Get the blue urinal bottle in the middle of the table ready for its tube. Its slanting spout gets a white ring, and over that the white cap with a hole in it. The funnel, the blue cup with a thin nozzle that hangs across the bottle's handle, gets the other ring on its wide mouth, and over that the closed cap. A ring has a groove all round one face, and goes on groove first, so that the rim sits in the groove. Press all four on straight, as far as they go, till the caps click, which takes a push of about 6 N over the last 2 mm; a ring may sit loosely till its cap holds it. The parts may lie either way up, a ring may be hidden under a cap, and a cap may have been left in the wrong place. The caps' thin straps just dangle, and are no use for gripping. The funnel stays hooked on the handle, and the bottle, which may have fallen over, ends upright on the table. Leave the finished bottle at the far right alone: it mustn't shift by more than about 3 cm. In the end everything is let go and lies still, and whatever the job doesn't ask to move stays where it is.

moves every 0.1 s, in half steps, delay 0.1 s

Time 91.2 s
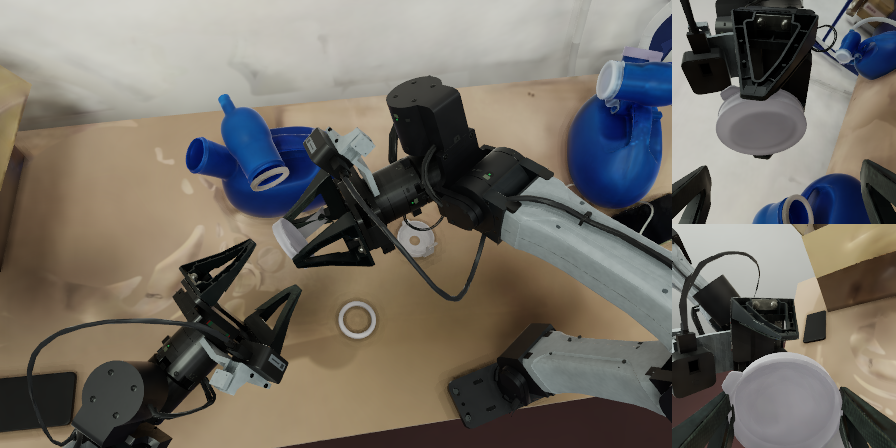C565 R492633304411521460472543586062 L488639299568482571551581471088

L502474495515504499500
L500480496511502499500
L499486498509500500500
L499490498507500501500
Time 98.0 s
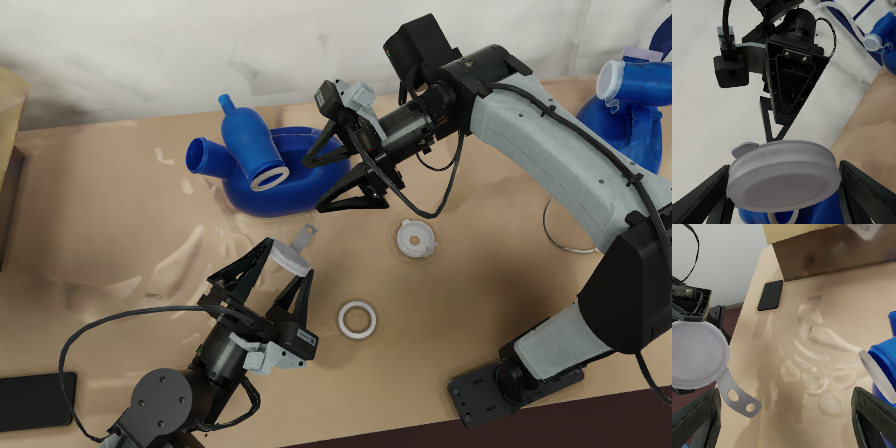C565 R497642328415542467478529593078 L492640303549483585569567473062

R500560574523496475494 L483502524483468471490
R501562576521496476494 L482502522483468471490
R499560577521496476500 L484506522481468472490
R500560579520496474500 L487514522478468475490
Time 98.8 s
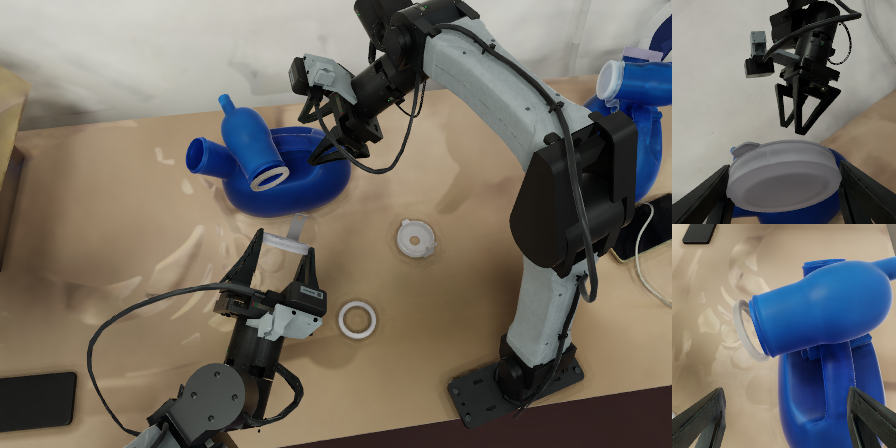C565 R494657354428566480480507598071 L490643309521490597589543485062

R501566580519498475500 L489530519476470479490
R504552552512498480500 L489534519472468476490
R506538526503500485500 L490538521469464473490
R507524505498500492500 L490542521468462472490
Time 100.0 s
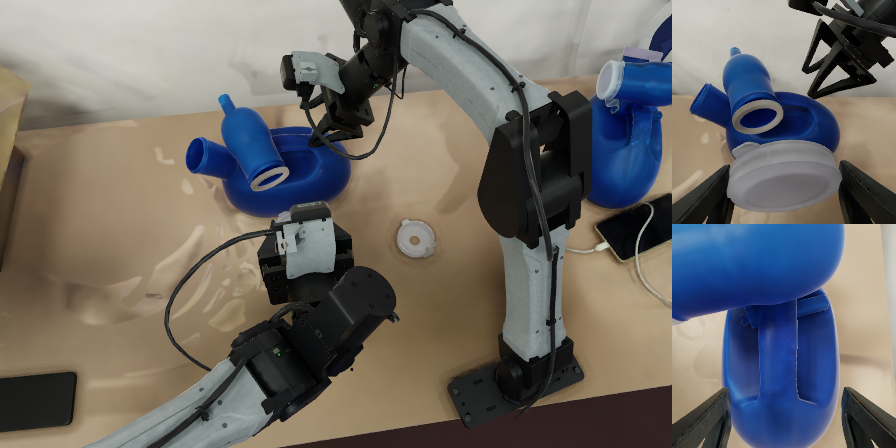C565 R495666366437577487479500598067 L493652321480532593597497522062

L463556498465464484490
L467552492467468488490
L471540488476478497490
L474534489478480496490
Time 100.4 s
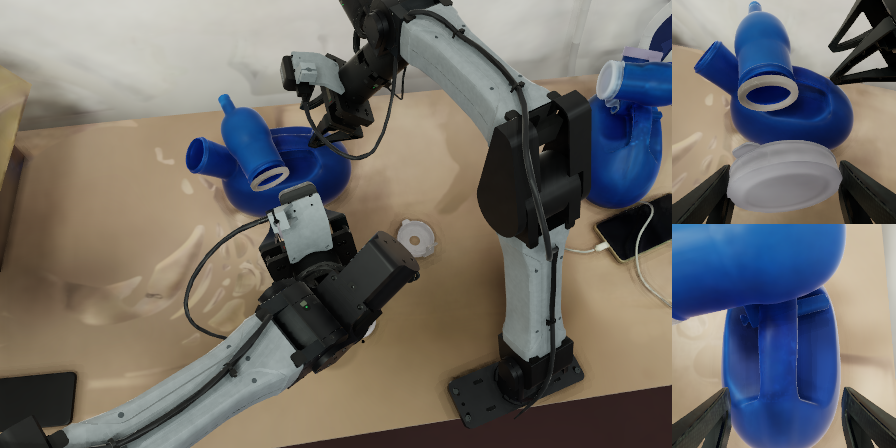C565 R495666366437577487479500598067 L491657323471547583592488539062

L474530493478480496490
L478528500478478493490
L479528499479480495490
L478524491482486500490
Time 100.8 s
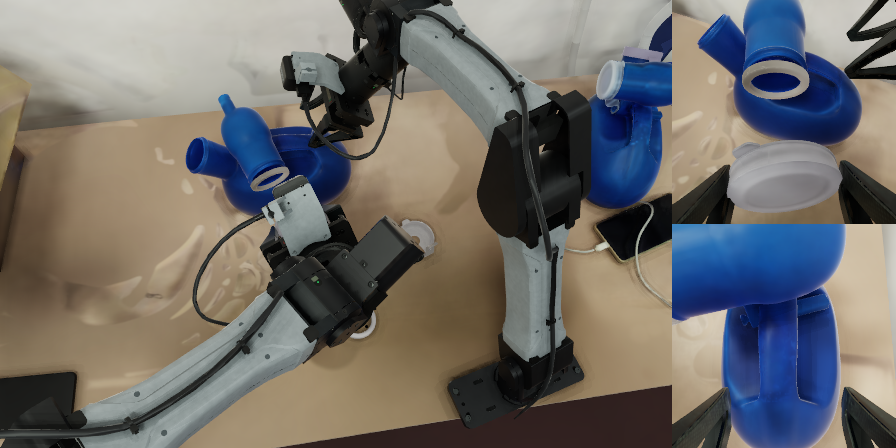C565 R495666366437577487479500598067 L491660324468556577587484547062

L478520489485492505490
L478514489489494510490
L480510492492496511490
L482508496494496510490
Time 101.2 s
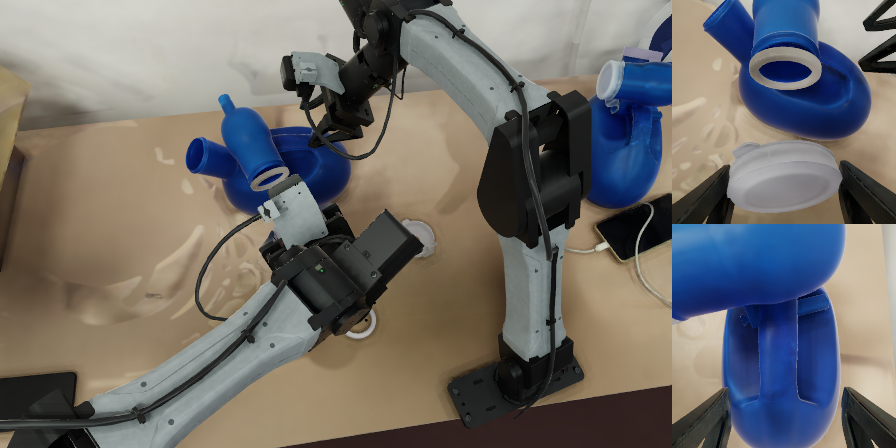C565 R495666366437577487479500598067 L490661324467560573584484551062

L482508496494498510490
L485506497496498509490
L489502497497498508490
L495500498
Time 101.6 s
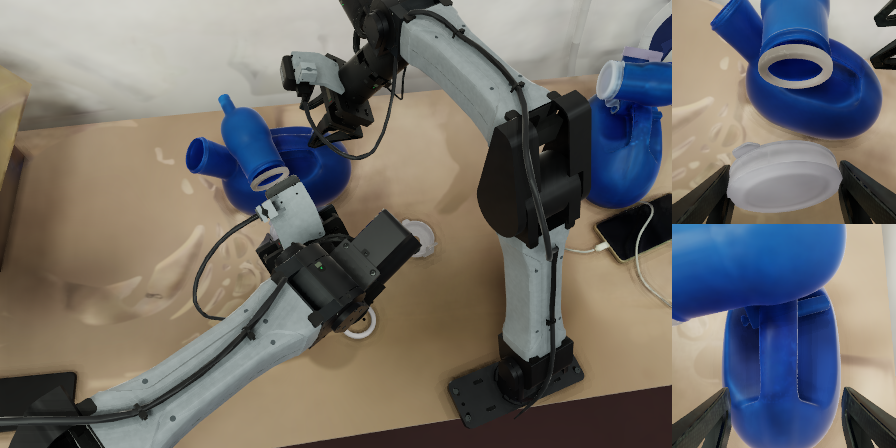C565 R494666366437577487479500598067 L489662323465561571584487552062

hold
L498496501
L498494501
L499496503
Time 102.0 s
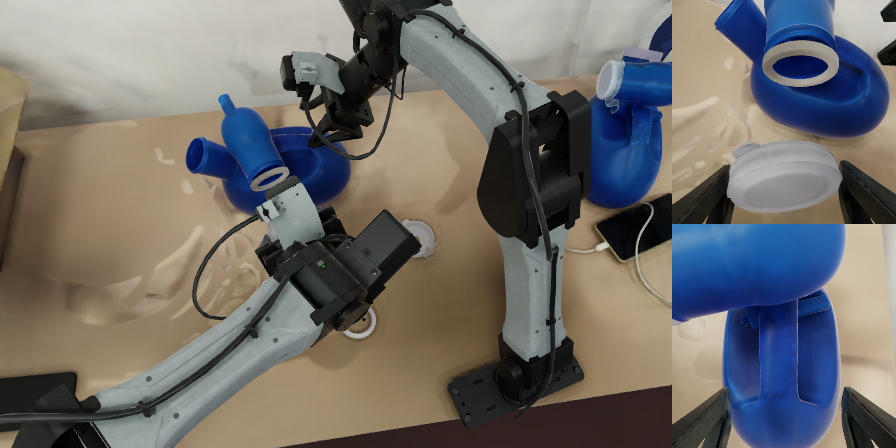C565 R494666366437577487479500598067 L488663323464561570584490553062

hold
hold
hold
hold
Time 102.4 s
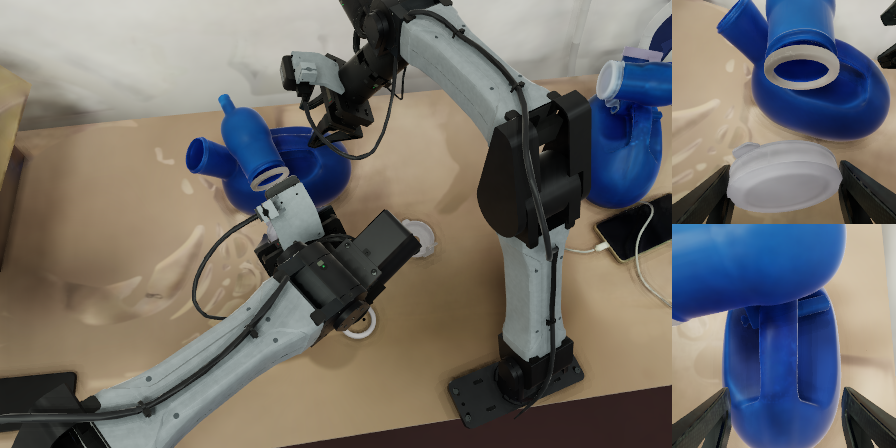C565 R494666366437577487479500598067 L488663323463560571584490553062

R491520496
R483542493
R479556490
R474552493
R471536497
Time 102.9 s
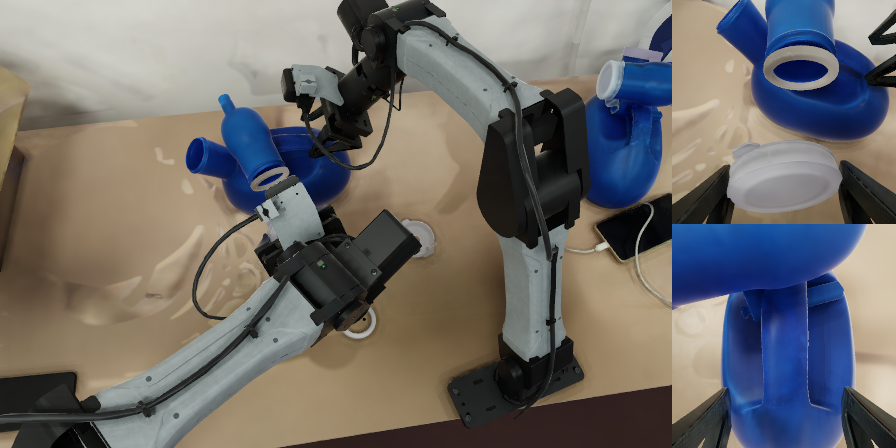C565 R494673364438577485479503598067 L488662323463560571584489553062

R473528500
R481520503
R485518501
R489514501
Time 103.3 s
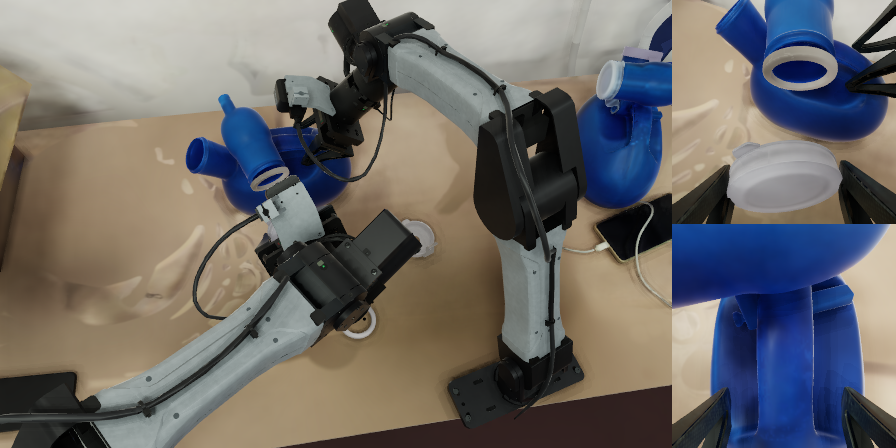C565 R491676364437576486479501598067 L488662323463560571584489553062

R492512497
R492510497
R494510496
R494510496501502497460
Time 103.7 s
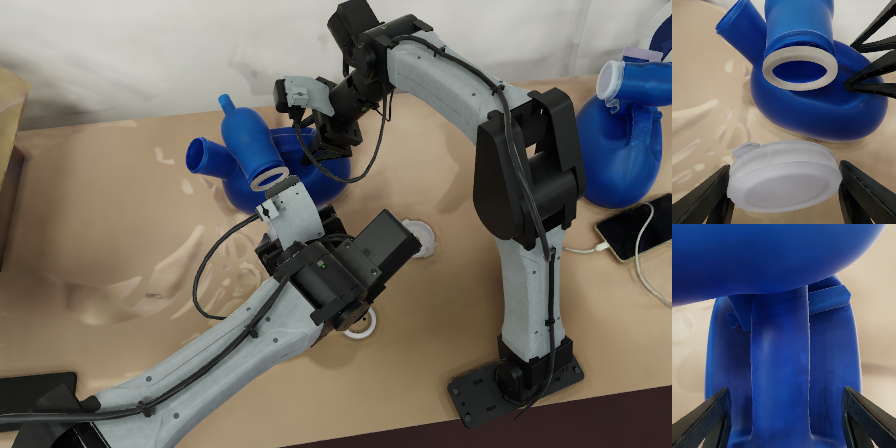C565 R491677364436576487479500598067 L488662323463560571584489553062

R495510494498500496460
R495508496501500497460
R499506498501500497466
R499506498503500496466
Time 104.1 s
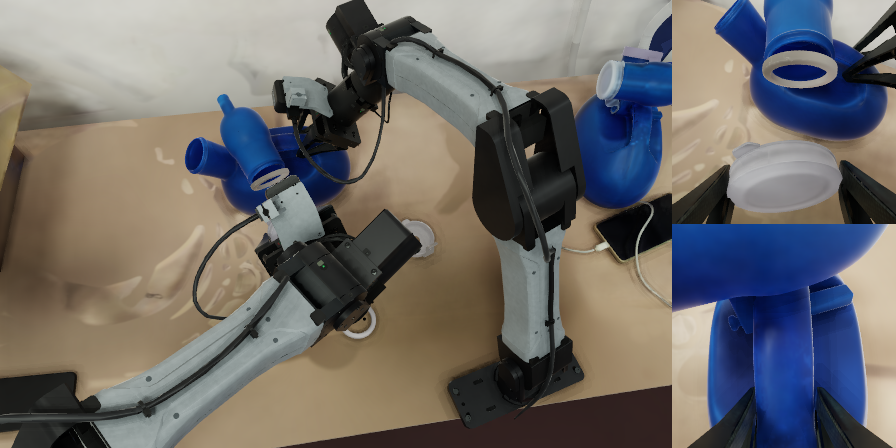C565 R490677364436576486481501598035 L488662323463560571584489553062

R499506498503498496466
R499506498
R502506499
R502506499
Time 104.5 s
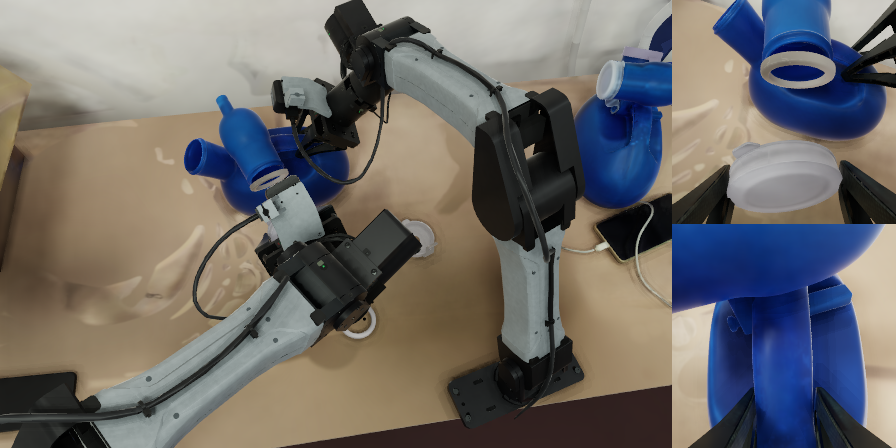C565 R490677364436576486481502598034 L488662323463560571584489553062

R502506499
R502494499
R502482499
R501462488501496497490
R497442477502494499490
R497450468501492502490
R497456463500490504490
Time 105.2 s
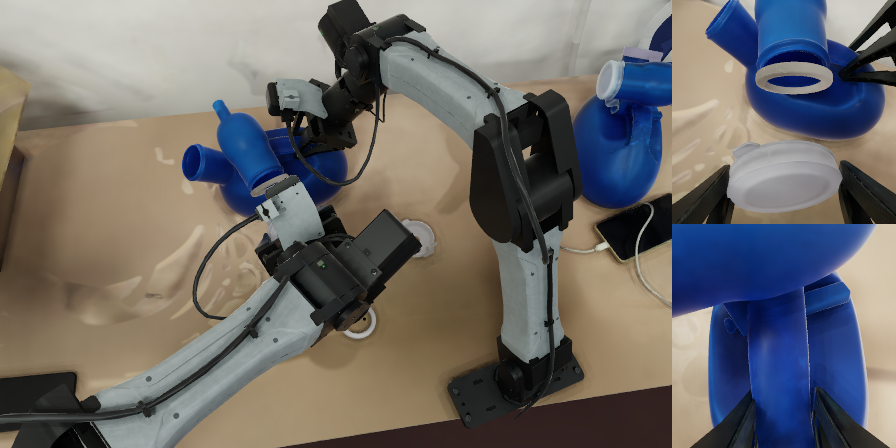C565 R489676362439578485478501598033 L488662323463560571584489553062

R499458467503492505490
R500460469504492507490
R502460472502494508490
R501464484503496510490
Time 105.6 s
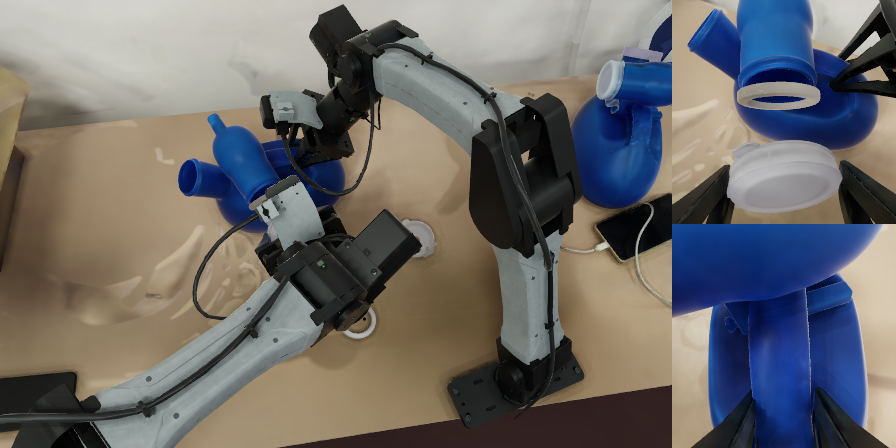C565 R488677357441579482474503597032 L488662323463560571584489553062

R503470492503498510490
R503476496503500510490
R503482496502500508490
R501482497502500508490
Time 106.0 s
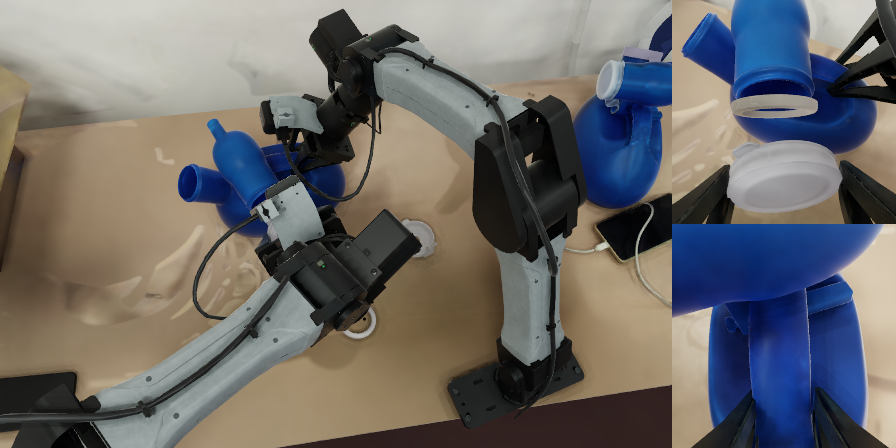C565 R488677355441579482473502596032 L488662323463560571584489553062

R501482497499500507490
R502482499499500507490
R502482499499500507490
R502482499499500507490
R502482499499500507490
R501484497499500507490
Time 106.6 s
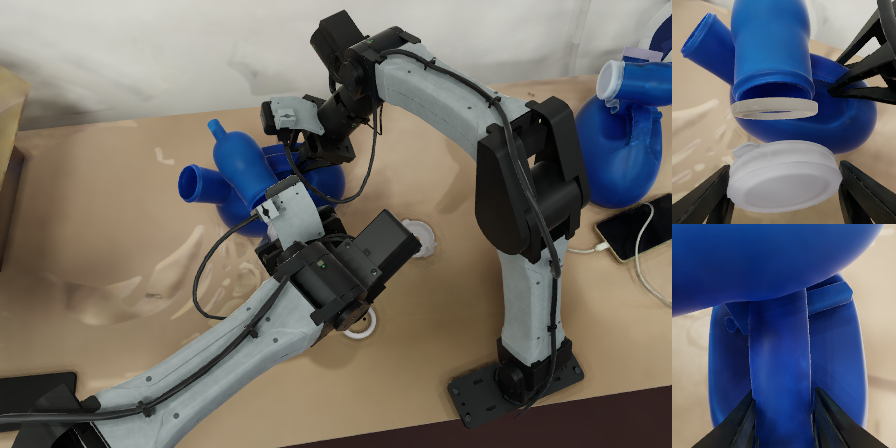C565 R488676355441579483473501596032 L488662323463560571584489553062

R500484500498500505490
R499484498
R497486499
R497486499
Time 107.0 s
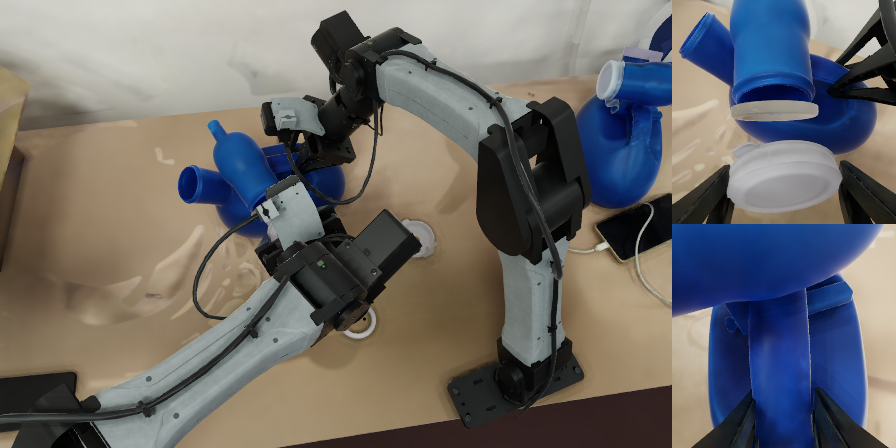C565 R489676355440578482473501596032 L488662323463560571584489553062

R496486500
R495486503
R496486505
R496488506
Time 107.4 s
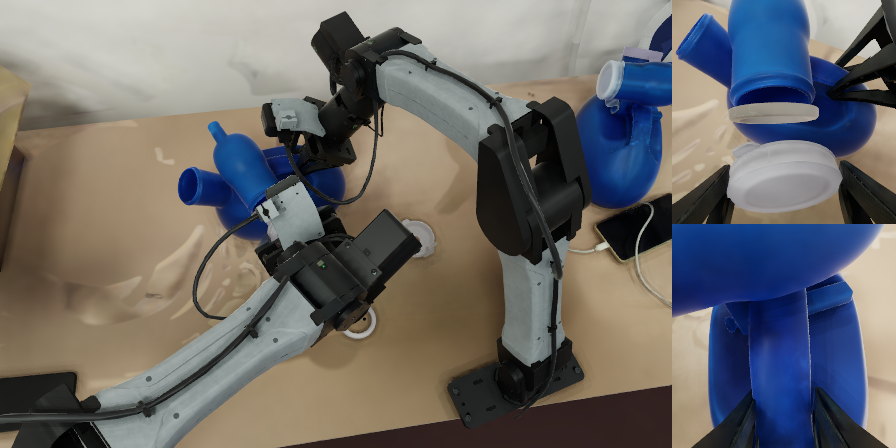C565 R489676354440578481472502596032 L488662323463560571584489553062

R496488506
R496488506
R498490505
R500494504
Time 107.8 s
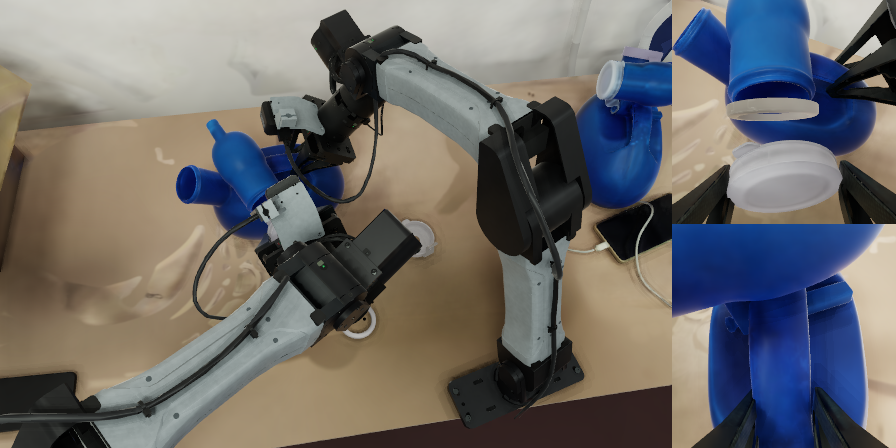C565 R488675354439577481472502596032 L488662323463560571584489553062

R501496502
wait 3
R500504500
R500510500
R500516500
R500516500
R501524497
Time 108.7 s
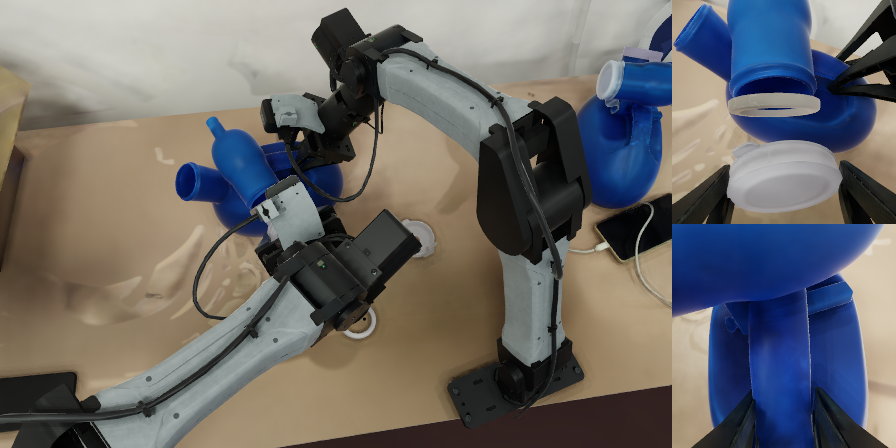C565 R488675355439577482472501596032 L488662323463560571584489553062

R503528496
R503528496
R503522496
R503522496
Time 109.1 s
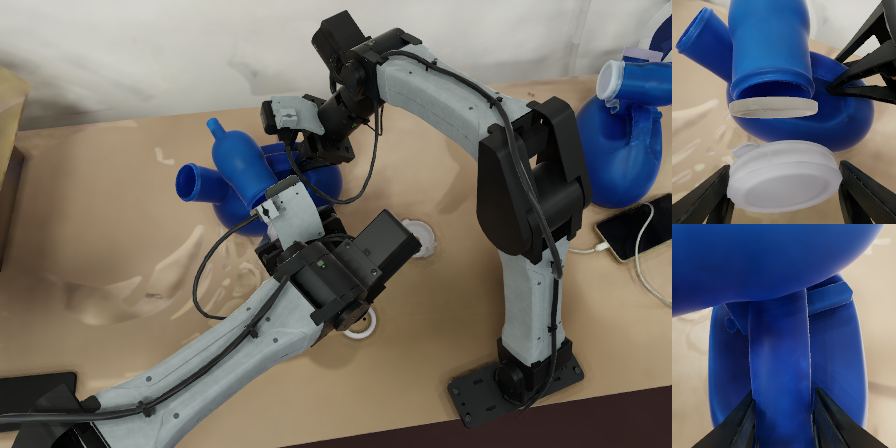C565 R488676355438577482472500596032 L488662323463560571584489553062

R503522496
R503522496
R503522496
R503520496
R503520496
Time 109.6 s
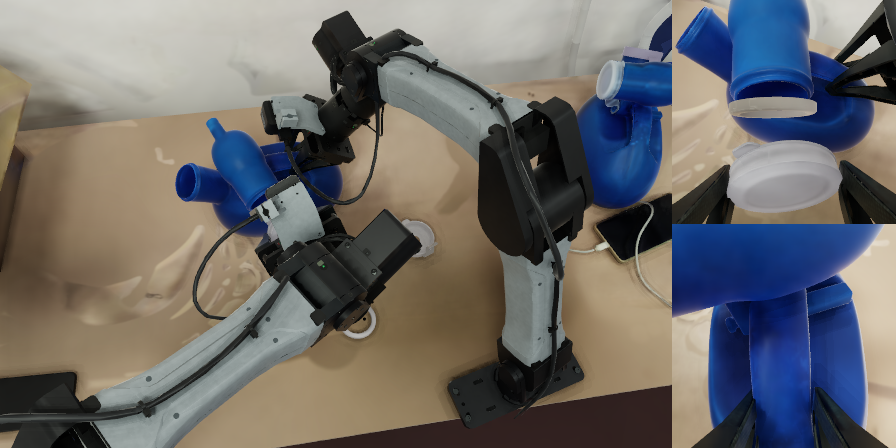C565 R488676355438576482472500596032 L488662323463560571584489553062

R505520497
R507520496
R507520496499500494490
R507518496499500494490
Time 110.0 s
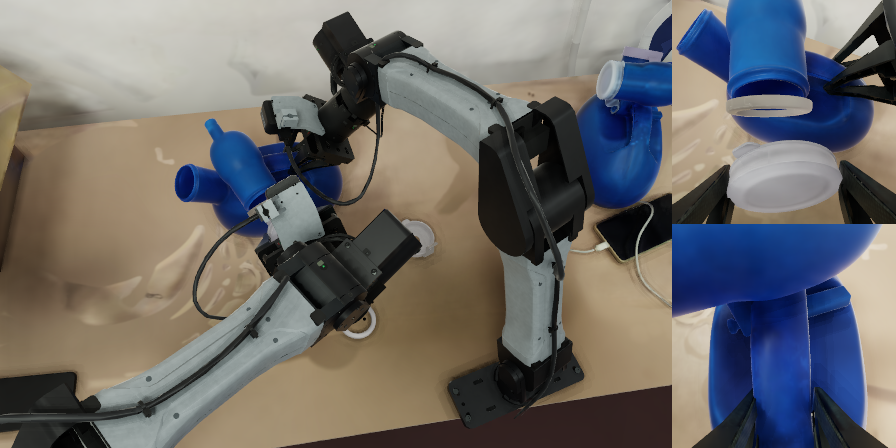C565 R487676355436575482473499596032 L488662323463560571584489553062

R507518496499500494490
R507518496498500492490
R508518498498500492490
R508518498498500492490
R508518498498500492490
R508518498499500494490
R506516499499500494490
R506516499
R506514499
R506514499
R506514499
R506514499
R506514499
R506514499
R506514499
R506514499
R504512500 L492502502499502498490
R503512501499500498490 L485504505500504496490
R502510499 L478504509499506494490
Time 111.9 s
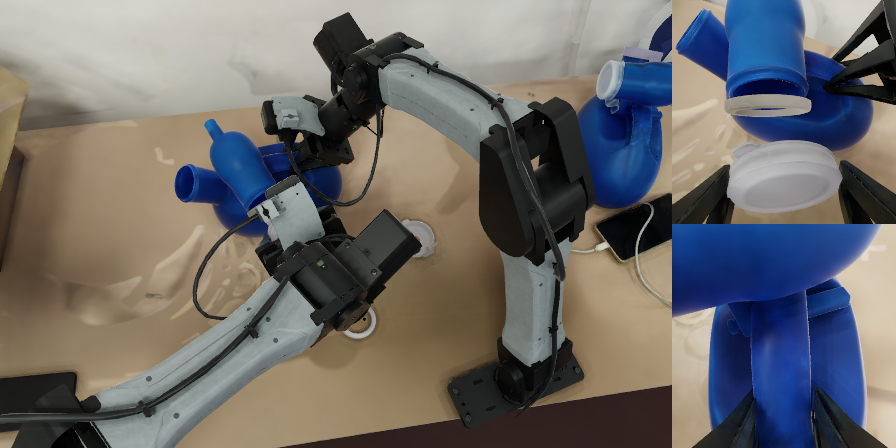C565 R487676355436575483473499596032 L488663323463561571584489553062

R500508500500500500490 L475494513501508493490
R499508498 L484478517504506491490
R502508499 L493476517505506493490
R502510499 L498480514504504494490
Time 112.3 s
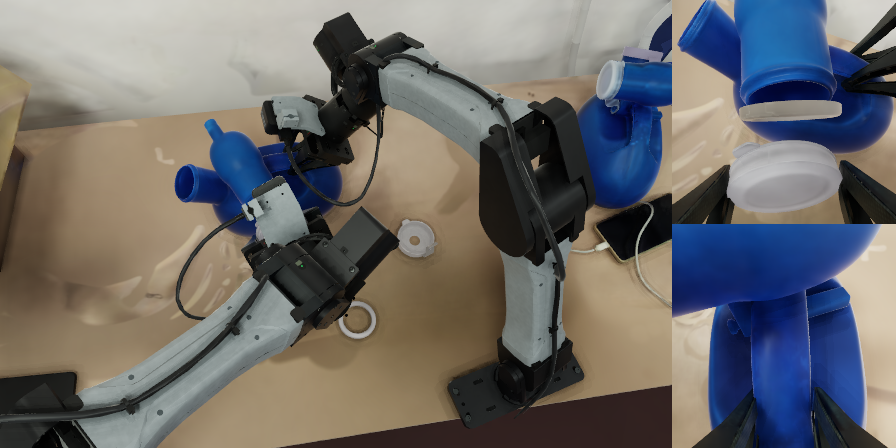C565 R487676355436575483473499596032 L484666324465563570585490552062

R503510496 L495484512504502495490
R501510497 L491484513
R501510497 L488480517
R504510498 L487480518
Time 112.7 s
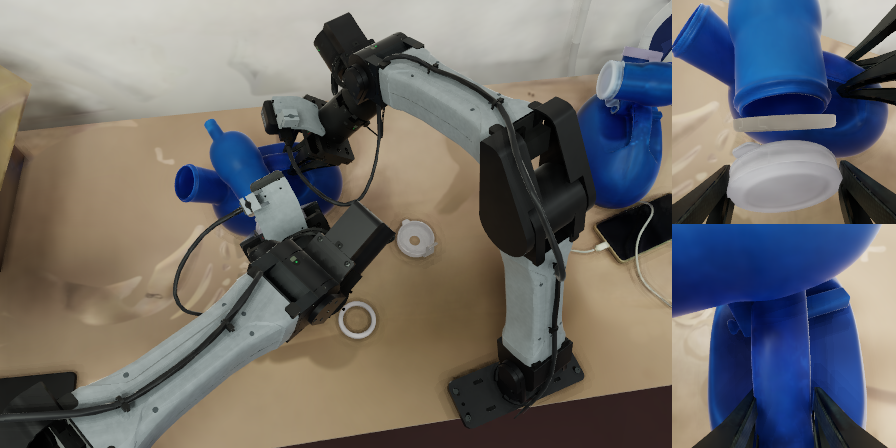C565 R487676355436574483473499596032 L484665326466563570585489551062

R504510498 L488478520
R504510498 L488476520
R504510498 L490476521
R504510495 L489472523505502497490
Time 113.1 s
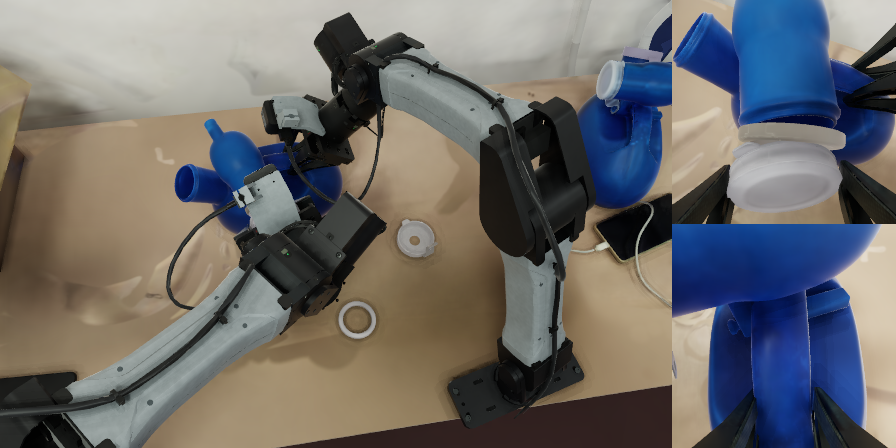C565 R487676355435574483473499596032 L481665328466563569585490551062

R504510494498498496490 L488470524507500496490
R504510491 L489470523509500495490
R504510491 L490470521510498497490
R504510491 L490470521512498496490
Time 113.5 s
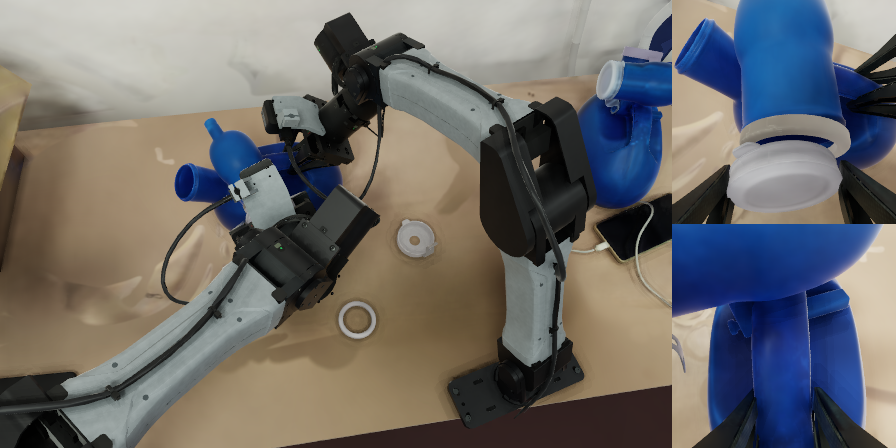C565 R487676355435574483473499596032 L480665329466564569586491551062

R503510489496496497490 L489468522512496496490
R503510492498498496490 L500470509511498495490
R504508495 L509472500509500495490
R504508498 L514474493508500494490
R504508498501498497490 L515476490506500495490
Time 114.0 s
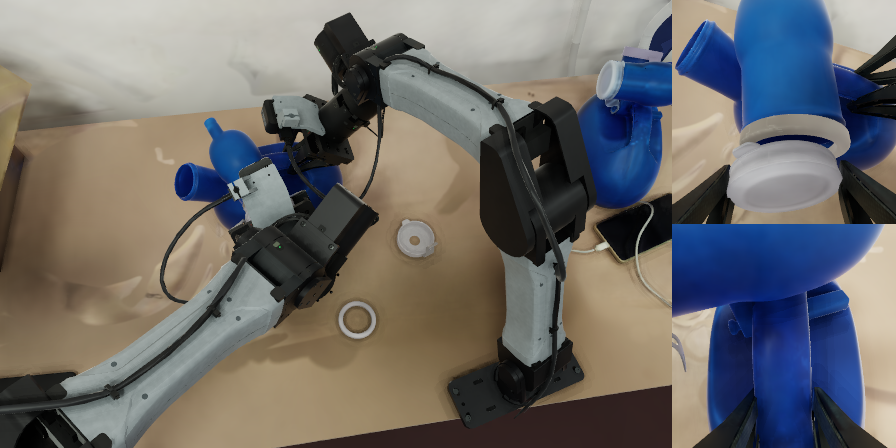C565 R487676355435574483473499596032 L480665329466564569586491551062

R504508498 L514472488506500495490
R504508498 L516470487508498494490
R504508498 L513468486509498495490
R504508498 L513466486509498495490
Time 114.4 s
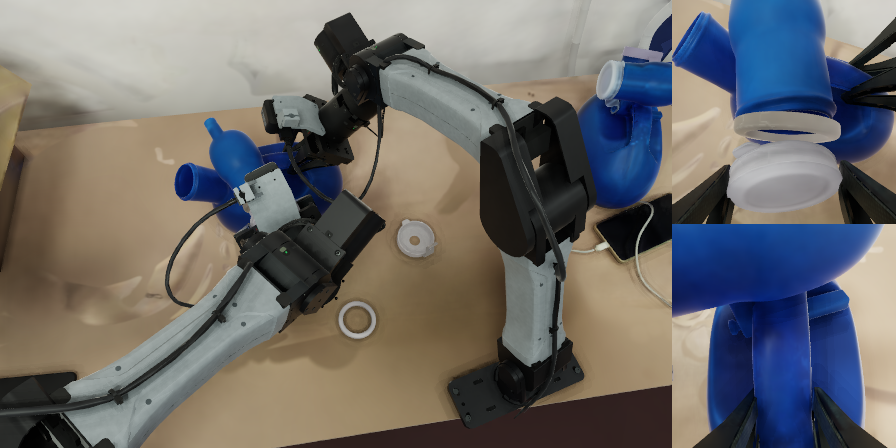C565 R487676355435574483473499596032 L482665327467564569586490550062

R504508498 L509464487509498495490
R502508499 L506462490509496495490
R502508499 L502462495509496495490
R502508499 L499462498512496496490
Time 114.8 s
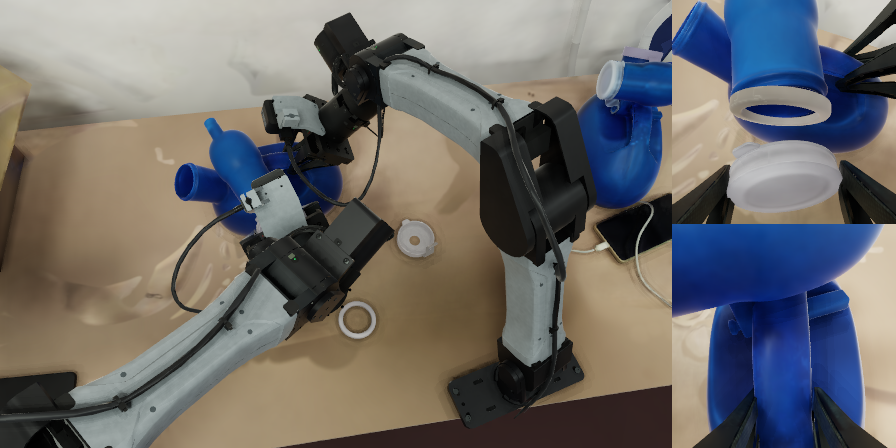C565 R487676355435574483473499596032 L484665325468565569586491549062

R502508499 L497466499510496497490
R502508499 L497466499510496497490
R502508499 L498468501510496497490
R502508499 L498466501510498497490
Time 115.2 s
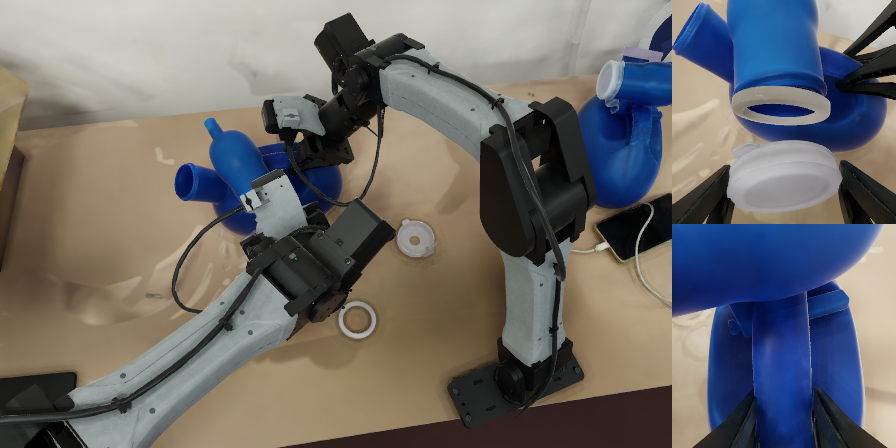C565 R487676355435574483473499596032 L484665325467565569586490550062

R502508499 L499470503510498497490
R502508499 L499476503507498496490
R502508499 L501490502
R502508499
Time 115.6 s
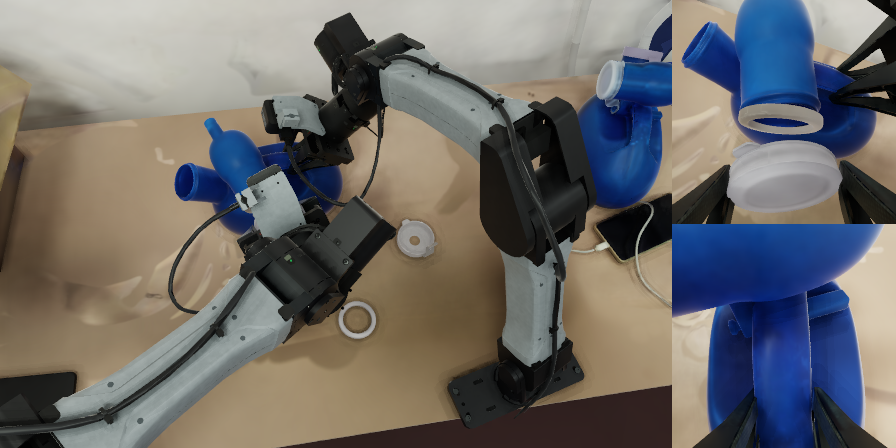C565 R487676355435574483473499596032 L484660325467562571585487550062

R502508499 L502506499
R502508499 L502506499
R502508499 L500506500
R502508499 L500506500
R502508499 L500506500
R502508499 L500506500
R502508499 L500506500
R502508499 L499506498
R502508499 L500506500
R502508499 L497510504499502498490
R502508499 L497514508499504498490
R502508499 L497518511498506496490
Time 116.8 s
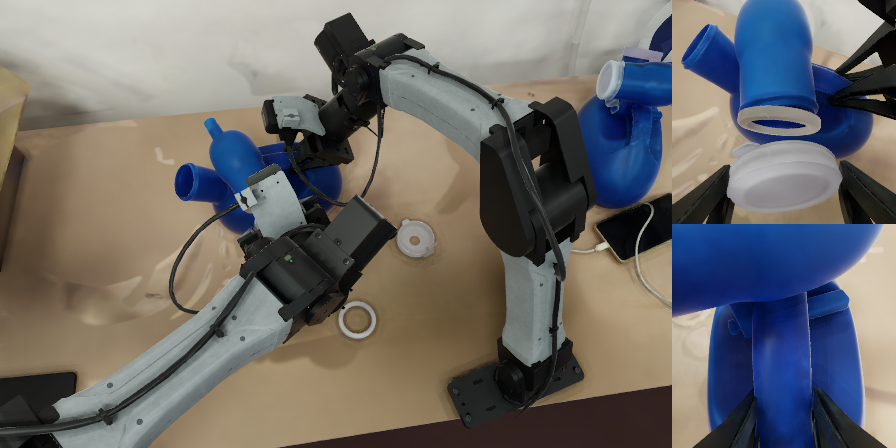C565 R487676355435574483473499596032 L484660325468562571585486551062

R502508499 L497516513499508494490
R502508499 L493508517499508494490
R504508498 L491500518502506495490
R502508499 L492490520502506495490
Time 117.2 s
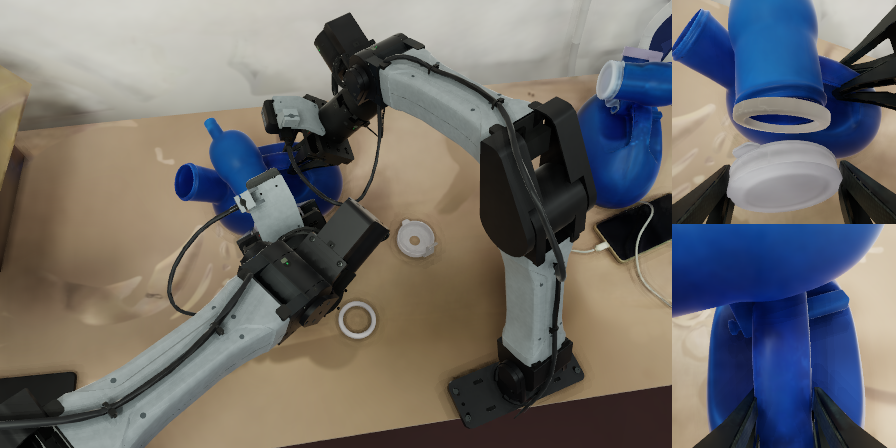C565 R487676355435574483473499596032 L483664326469563571586486549062

R502508499 L492488520502504495490
R502508499 L491490518
R502508499 L489490519
R503508496 L489486519
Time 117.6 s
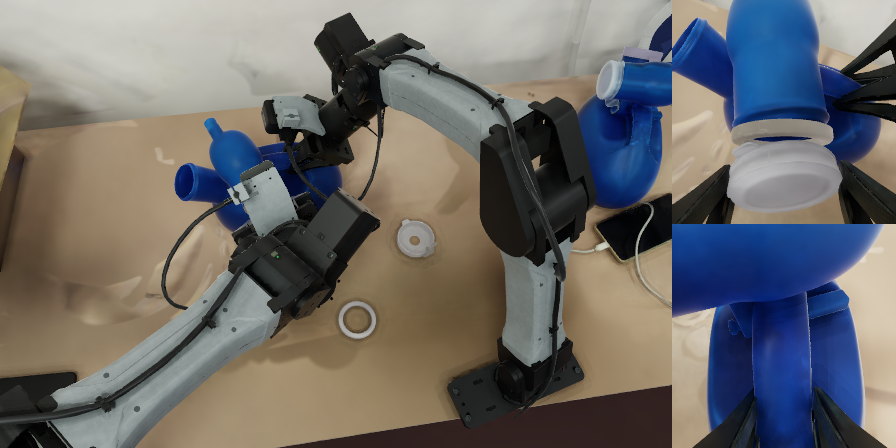C565 R487676355435574483473499596032 L482664329470563572586485549062

R504508494498498496490 L489484519502502499490
R504508491 L490482521
R504508491 L490482521505500497490
R505508488496496497490 L489480522505498497490
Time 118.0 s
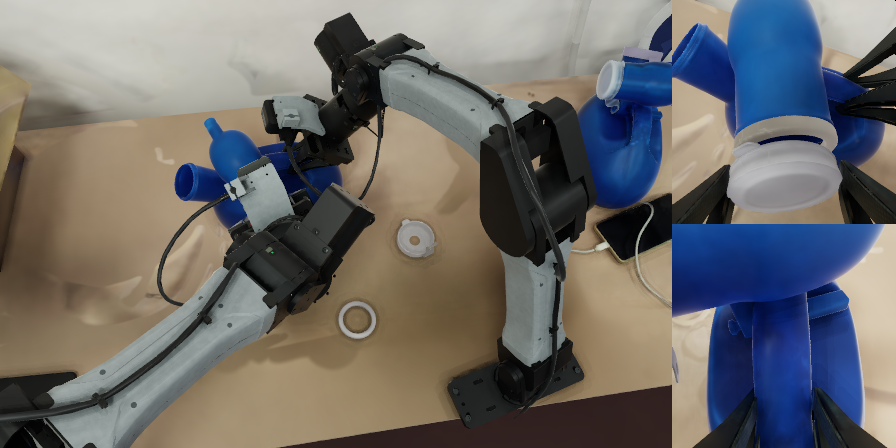C565 R487676355435574483473498596031 L481664330470563571586486548062

R504510487495496496490 L487480522508498498490
R505510484495496496490 L485478523508496498490
R506510481495496496490 L481476525508496498490
R506510481495496496490 L481476525508496498490
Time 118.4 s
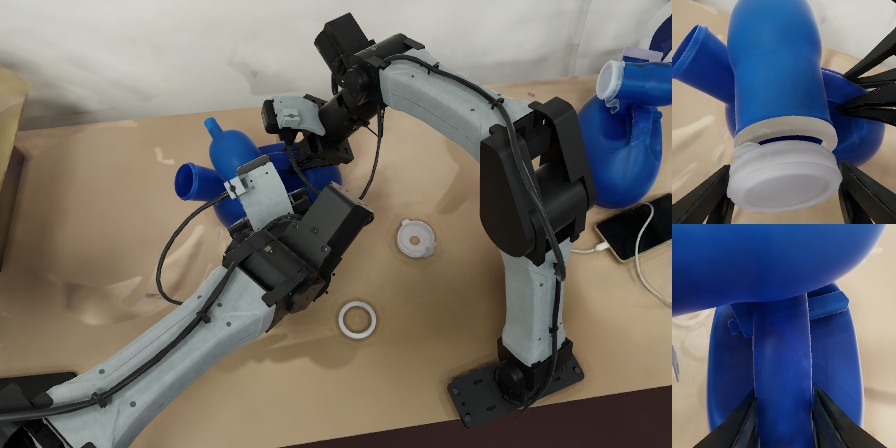C565 R487676356435574483473498596031 L481664330470563571587486548062

R506510481495496496490 L483476524508496498490
R506510481493496495490 L484476522508496498490
R506508481493496495490 L486478521508496498490
R506508481493494495490 L484478522508496498490
R506508481493496495490 L486478521508496498490
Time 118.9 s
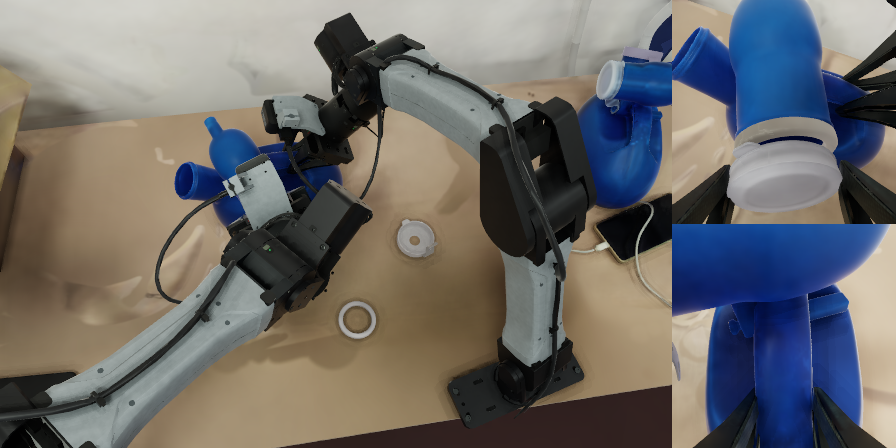C565 R487676356435574484473498596031 L480664330470563572587486548062

R506508481493496495490 L486478521508496498490
R506508481493494495490 L487480518508494498490
R505508479494494496490 L490482516508494498490
R507508478494494496490 L489484514507494496490
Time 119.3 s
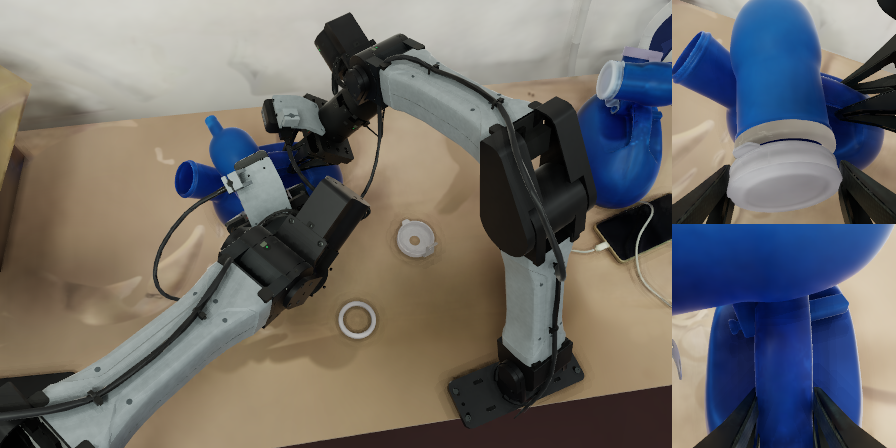C565 R487676356435574484474498596031 L480663331470563572587486548062

R507508478493494495490 L490488512506494499490
R506508477493494495490 L491492509506496499490
R507508478493496495490 L496504497
R507508478493496495490 L503508492
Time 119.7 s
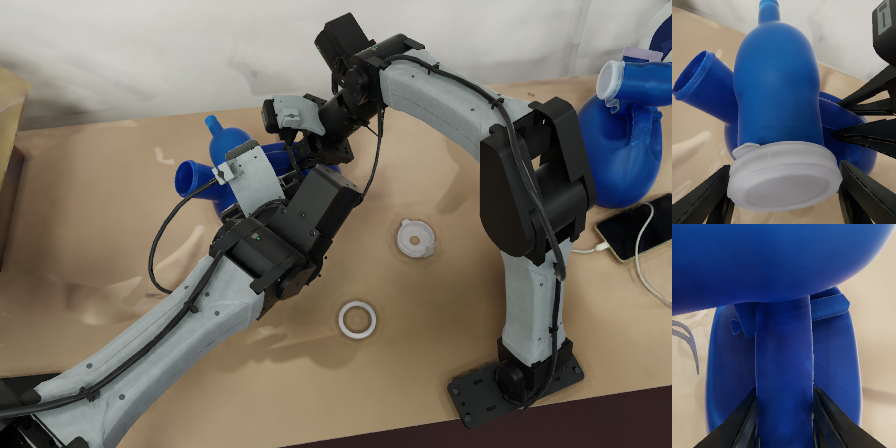C565 R487676356435574484473497596031 L478660334470561573585482550062

R507508478493496495490 L503508492
R507508478493496495490 L503508492
R507508478493496495490 L503506492
R505508479493496495490 L501506493
